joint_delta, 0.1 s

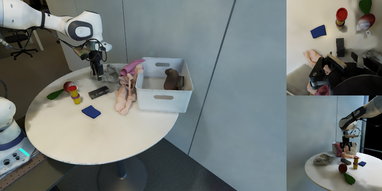R joints 24 -4 -35 -116 -6 106 7, 493 -111 128, -13 0 -99, 28 96 -4, 80. Camera 65 -838 612, 60 51 -62, 65 -76 0

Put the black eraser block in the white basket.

R500507495477519545450501
